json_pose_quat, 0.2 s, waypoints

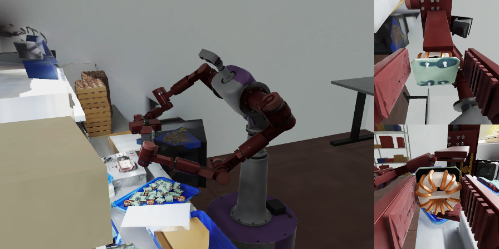R 618 -19 196, 0 100 1, 100 0 -1, 33. L 630 4 195, -32 -95 2, 1 2 100, 43. Base. Head 0 55. Camera 1018 1664 873, -32 -88 -34, -94 34 0
{"right": {"position": [0.618, -0.019, 0.196], "rotation": [0.504, -0.499, -0.495, -0.502], "gripper": 0.033}, "left": {"position": [0.630, 0.004, 0.195], "rotation": [0.706, 0.690, -0.115, -0.116], "gripper": 0.043}, "base": [0.000, 0.000, 0.000], "head": [0.000, 0.956]}

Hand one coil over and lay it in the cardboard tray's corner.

{"right": {"position": [0.619, -0.031, 0.193], "rotation": [0.501, -0.502, -0.498, -0.499], "gripper": 0.025}, "left": {"position": [0.633, 0.016, 0.195], "rotation": [0.707, 0.687, -0.116, -0.118]}, "base": [0.000, 0.000, 0.001]}
